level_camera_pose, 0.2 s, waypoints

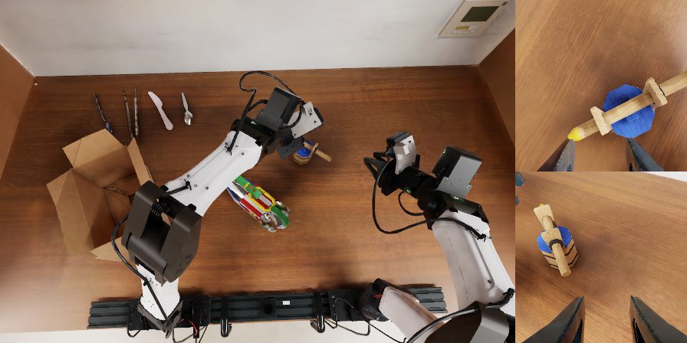R 290 631 281, -44 55 71, 86 2 52, 30. L 103 653 360, 48 78 41, 48 16 -86, 32. Camera 793, 0 93 36, 100 0 0
R573658320456555571586502552030 L526663340548578541548516414032

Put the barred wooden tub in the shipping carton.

R582658316474562574596506529030 L526664342550579535526525407034
